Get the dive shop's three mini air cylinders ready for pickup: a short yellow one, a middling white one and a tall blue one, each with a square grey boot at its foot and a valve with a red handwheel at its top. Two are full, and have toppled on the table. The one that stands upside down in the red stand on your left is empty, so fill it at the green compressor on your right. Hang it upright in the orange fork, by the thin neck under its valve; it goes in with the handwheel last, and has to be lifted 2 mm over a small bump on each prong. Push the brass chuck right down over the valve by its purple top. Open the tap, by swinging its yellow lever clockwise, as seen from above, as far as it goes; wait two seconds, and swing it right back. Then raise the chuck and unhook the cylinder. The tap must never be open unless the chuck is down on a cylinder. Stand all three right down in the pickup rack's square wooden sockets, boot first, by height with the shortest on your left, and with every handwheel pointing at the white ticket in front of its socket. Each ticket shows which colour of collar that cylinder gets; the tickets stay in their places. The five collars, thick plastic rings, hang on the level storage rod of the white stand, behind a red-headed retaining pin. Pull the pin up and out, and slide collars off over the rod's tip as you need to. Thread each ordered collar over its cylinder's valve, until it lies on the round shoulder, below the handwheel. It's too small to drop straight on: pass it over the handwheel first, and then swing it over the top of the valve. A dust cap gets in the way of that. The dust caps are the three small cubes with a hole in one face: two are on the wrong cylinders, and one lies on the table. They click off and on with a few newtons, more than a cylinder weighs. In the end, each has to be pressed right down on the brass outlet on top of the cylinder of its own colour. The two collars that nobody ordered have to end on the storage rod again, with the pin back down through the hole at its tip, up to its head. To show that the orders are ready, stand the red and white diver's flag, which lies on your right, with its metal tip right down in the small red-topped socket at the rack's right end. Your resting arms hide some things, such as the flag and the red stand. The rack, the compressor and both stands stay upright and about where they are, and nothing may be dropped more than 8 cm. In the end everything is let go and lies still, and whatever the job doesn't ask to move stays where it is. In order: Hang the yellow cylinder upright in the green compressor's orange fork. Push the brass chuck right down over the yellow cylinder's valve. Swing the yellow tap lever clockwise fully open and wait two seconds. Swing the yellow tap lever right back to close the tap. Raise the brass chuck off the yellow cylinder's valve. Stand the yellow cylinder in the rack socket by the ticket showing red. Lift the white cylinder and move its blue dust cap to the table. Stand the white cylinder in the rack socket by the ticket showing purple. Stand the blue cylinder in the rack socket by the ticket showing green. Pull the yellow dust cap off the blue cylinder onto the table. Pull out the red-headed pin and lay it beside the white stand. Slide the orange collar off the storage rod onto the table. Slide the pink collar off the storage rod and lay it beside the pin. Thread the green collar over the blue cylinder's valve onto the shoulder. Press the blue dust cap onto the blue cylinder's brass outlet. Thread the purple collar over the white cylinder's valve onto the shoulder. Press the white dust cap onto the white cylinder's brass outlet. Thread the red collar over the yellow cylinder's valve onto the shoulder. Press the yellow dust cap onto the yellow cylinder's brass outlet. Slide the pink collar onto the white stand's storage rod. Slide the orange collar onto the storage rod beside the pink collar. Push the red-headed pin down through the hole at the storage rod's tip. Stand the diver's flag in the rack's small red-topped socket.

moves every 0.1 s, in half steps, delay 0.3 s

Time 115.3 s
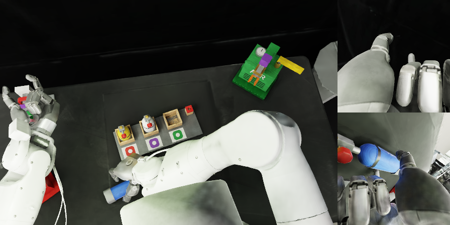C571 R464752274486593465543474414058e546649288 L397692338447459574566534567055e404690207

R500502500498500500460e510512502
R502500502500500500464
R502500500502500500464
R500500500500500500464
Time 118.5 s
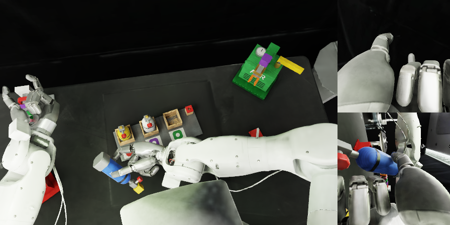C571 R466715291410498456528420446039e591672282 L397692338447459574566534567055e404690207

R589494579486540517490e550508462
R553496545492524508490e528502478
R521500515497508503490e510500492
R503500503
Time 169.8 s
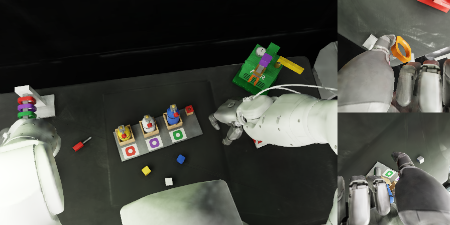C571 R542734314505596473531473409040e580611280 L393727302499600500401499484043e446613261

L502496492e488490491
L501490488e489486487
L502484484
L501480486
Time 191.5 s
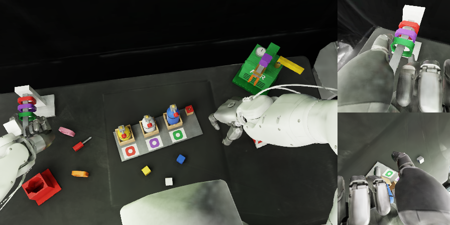C571 R542734314505596473531473409041e580611280 L391725324461524589570571511051e391645220

L502498474
L501498476
L501500476
L501500476e495512468
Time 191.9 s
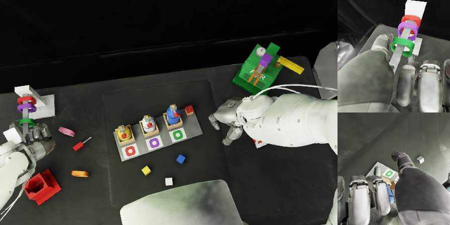C571 R542734314505596473531473409041e580611280 L392725319461524589570571511051e390645214

L502498474e495512466
L502500472
L503500476
L501500476
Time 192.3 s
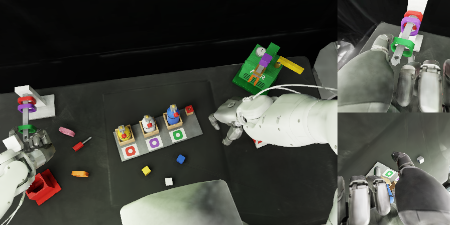C571 R542734314505596473531473409041e580611280 L393725313461524589569571511051e389646208

L502498474
L501500476
L501500486
L501500486
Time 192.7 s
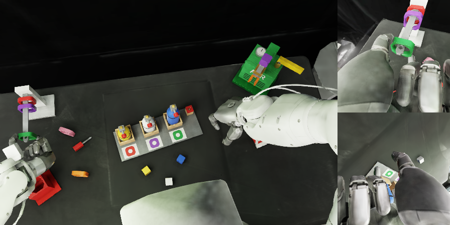C571 R542734314505596473531473409041e580611280 L393725308461524589569571511051e388647203

L502498484
L502500484
L501498486
L501498486
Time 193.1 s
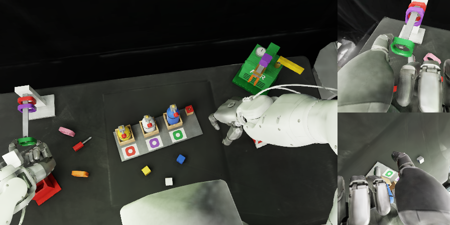C571 R542734314505596473531473409041e580611280 L394725304461524589570571511051e388648198

L501498486
L501498488
L500490492
L499480494
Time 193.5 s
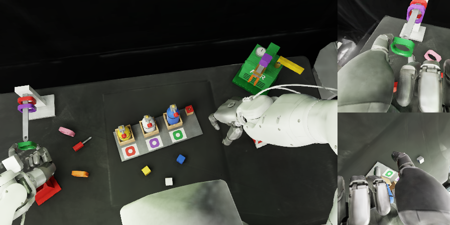C571 R542734314505596473531473409041e580611280 L394725302461524589570571511051e388649195

L499474496
L500474498
L500484500
L498494502
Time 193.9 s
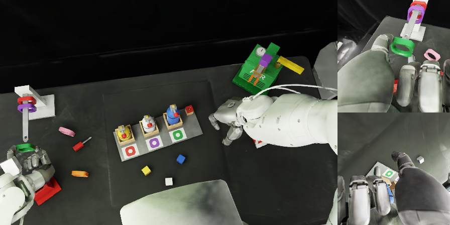C571 R542734314505596473531473409041e580611280 L394722300461524589569571511051e389649192

hold
hold
hold
hold
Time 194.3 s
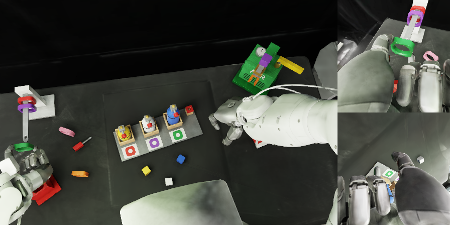C571 R542734314505596473531473409041e580611280 L394720300461524589569571511051e389650190

L504498499502502500490e500500498
L516496500505510505490e502502492
L530492496510518512490e503504488
L542486495513522517490e504506482
L551482493513526517490e504506480
L557478494514526518490e504506480
L555482492513524515490e504506482
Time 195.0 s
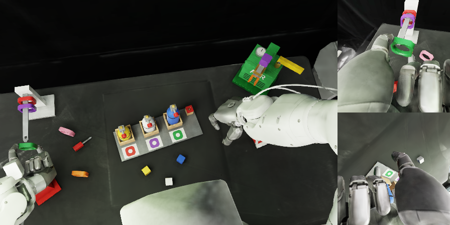C571 R542734314505596473531473409041e580611280 L400718299471516594564576507051e389650188

L544482494512520511490e504504484
L528490496507512506490e502502490
L511496498503504503490e501502496
hold
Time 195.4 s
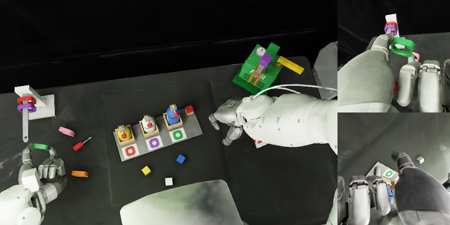C571 R542734314505596473531473409041e580611280 L412714298487504599556583504051e390651184

hold
hold
hold
Le500500500
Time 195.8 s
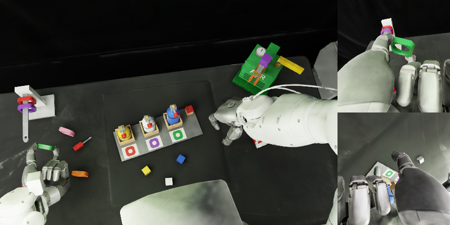C571 R542734314505596473531473409041e580611280 L413713298489502599555583504051e390652184

L503498505502504502490e499500504
L508492510503508507490e498498508
L513488515504510511490e497496514
L518488520507514514490e496494520
L521484523509518516490e495492523
L527480527508520520490e496492528
L533478528509522523490e495490532
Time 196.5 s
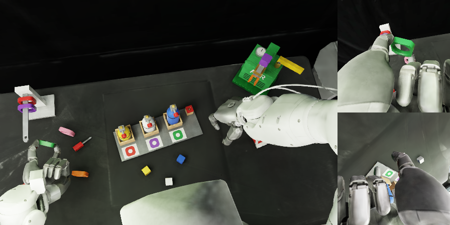C571 R542734314505596473531473409041e580611280 L416710302498497600548588504051e389651187

L540476532513526525490e496490536
L546476533514530528490e497486540
L552474532514532530490e497484542
L556470533515534532490e498482545
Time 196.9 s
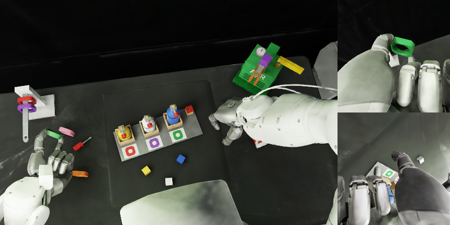C571 R542734314505596473531473409041e580611280 L422706307515491598534594504051e389649193

L563472531517536535490e502482548
L570472528518538537490e503480550
L575476523520542539490e505478552
L578480518520544539490e509476553
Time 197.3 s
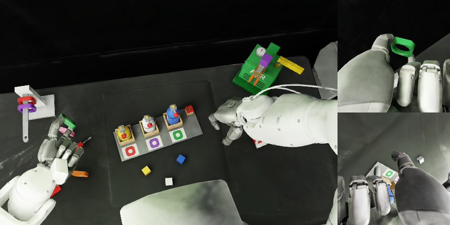C571 R542734314505596473531473409041e580611280 L434700314542486590512599510051e388645202

L581482514519544541490e512474556
L584486511521544544490e514472556
L583492504523546544490e518472557
L582498498522548546490e520470556
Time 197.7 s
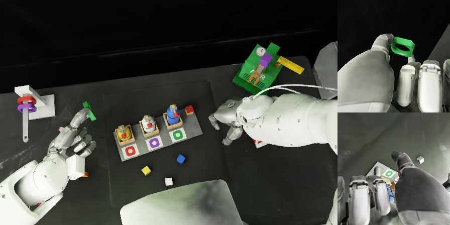C571 R542734314505596473531473409041e580611280 L450695318571491569487596525051e390640214

L581502494522550546490e525470555
L578506491524550546490e528470556
L574512488526550549490e533468555
L569518487525550551490e535468553
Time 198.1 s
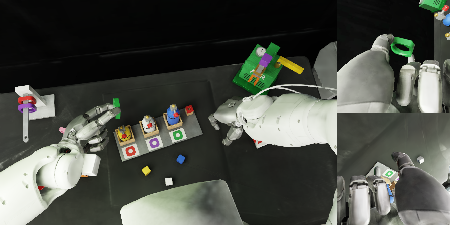C571 R542734314505596473531473409041e580611280 L468695318591510540469581550051e395634225

L561522485525548551490e538468550
L555524484526548549490e541468546
L547526484528548549490e545468545
L540528486528548549490e548468542
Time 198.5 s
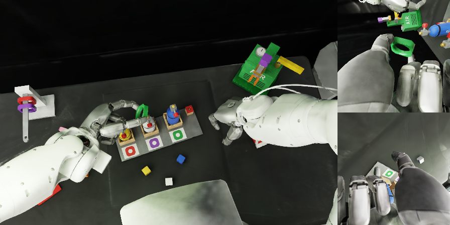C571 R542734314505596473531473409041e580611280 L482698315591541510467556576051e402627236

L535528489528548549490e550470540
L528528492528546549490e551470536
L524526495530546548490e552472532
L520524500531546546490e553474530
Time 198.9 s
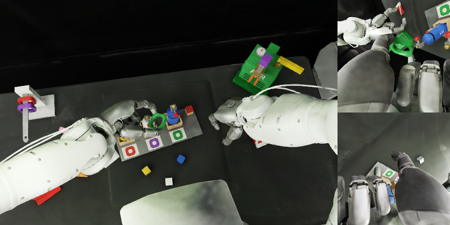C571 R542734314505596473531473409041e580611280 L491704312570571492483528595051e412621245

L516522504529544545490e555474527
L513518507529542543490e554476522
L514516509530540542490e553478520
L514512511528538539490e553480518
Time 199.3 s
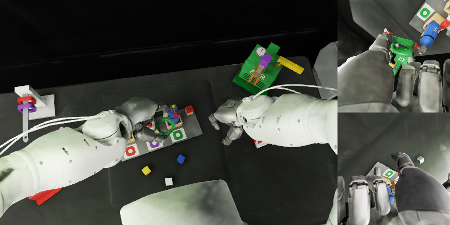C571 R542734314505596473531473409041e580611280 L495709312537593492511504599051e423615252

L511508515527538537490e550482513
L511506515527538535490e548484513
L513504515526536532490e547486511
L515502516524532528490e545488508
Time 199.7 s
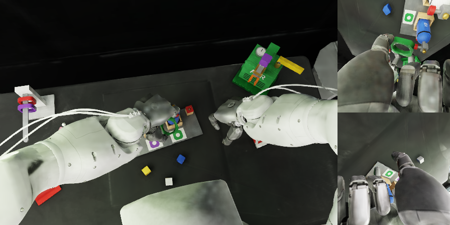C571 R542734314505596473531473409041e580611280 L497711315508599507541491591051e434611255

L515500516523530526490e543490508
L515498514521528523490e540492505
L513498513519526523490e536492504
L514498511516522520490e532494503
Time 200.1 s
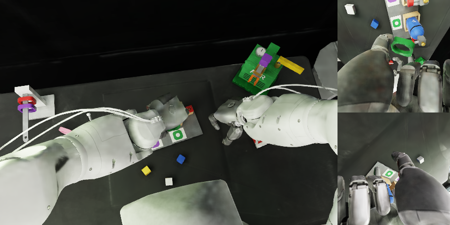C571 R542734314505596473531473409041e580611280 L500712318490596526565487575051e443608257

L514498509515518516490e526496502
L512498509511516513490e522496501
L509498506508514510490e518498500
L505500503506510508490e512498501
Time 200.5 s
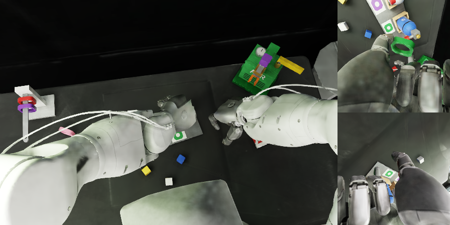C571 R542734314505596473531473409041e580611280 L503711321482590540578488561051e450607258

L503500503505504503490e506500499
Le502500500
hold
hold
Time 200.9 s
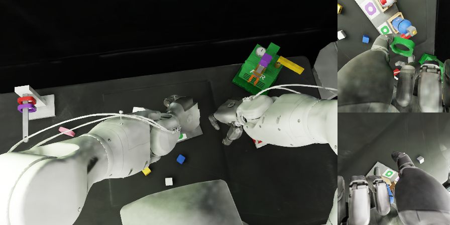C571 R542734314505596473531473409041e580611280 L505711322480587546583490555051e453606258

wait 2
L502510500505508505490
L502522498510516510490
L503526497510518510490e486526515
L502526498510518510490e474532517
L499524504512516509490
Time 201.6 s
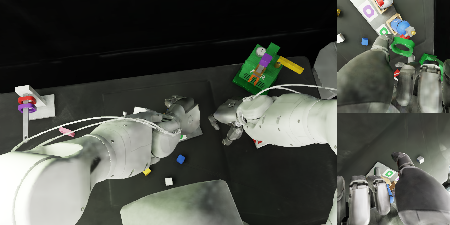C571 R542734314505596473531473409041e580611280 L505713322480584551587491549051e453608259

L501524504512516509490
L497516512511510507490e483526513
L494506519511502505490e469530511
L491502523511498505490
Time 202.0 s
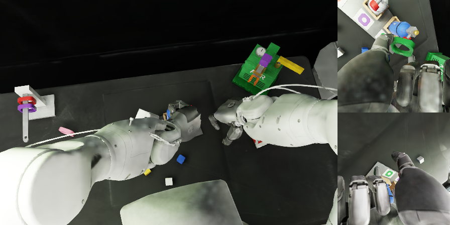C571 R542734314505596473531473409041e580611280 L505718322481577561593494537051e451613262

L493502521511500505490
L494502519e472524506
L494502517500500500490e462528506
L490502516493498494490
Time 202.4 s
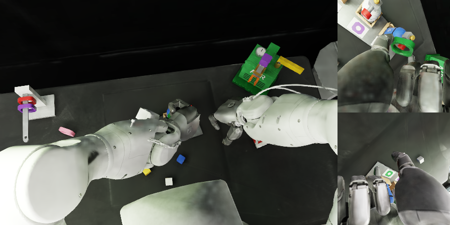C571 R542734314505596473531473409041e580611280 L504719327479571567593495535051e448617264

L495502515489498493490
L495502511482496488490
L496502507475496482490e463524500
L496504507476492480490e461530499
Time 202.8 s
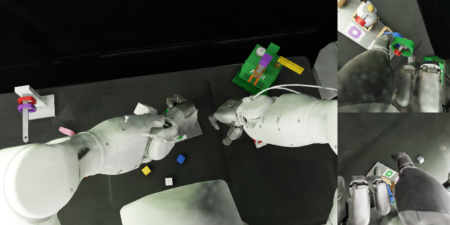C571 R542734314505596473531473409041e580611280 L502720330480574564593494536051e443621264

L494506507478488479490
L497506503479490477490
L497504503479488477490
L497504503478486479490
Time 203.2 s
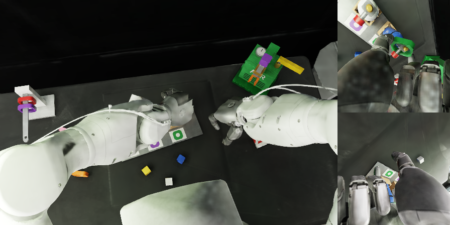C571 R542734314505596473531473409041e580611280 L501720332488586550589488543051e438626264

L497506503478488481490
L497506503478486481490
L498506502478486481490
L498508502478486481490
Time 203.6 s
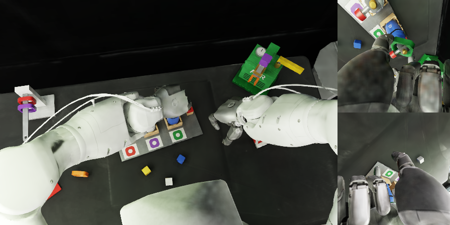C571 R542734314505596473531473409041e580611280 L501722333500595532581482555051e433632264

L498508500477484483490
L498508500477482485490
L498508500477482485490
L498508498477484485490
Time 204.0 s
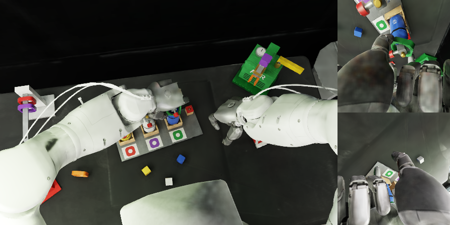C571 R542734314505596473531473409041e580611280 L501723333509598518573481566051e431636264

L498508500477484485490
L500508500476484486490
L500506500478484489490
L500504500487490493490
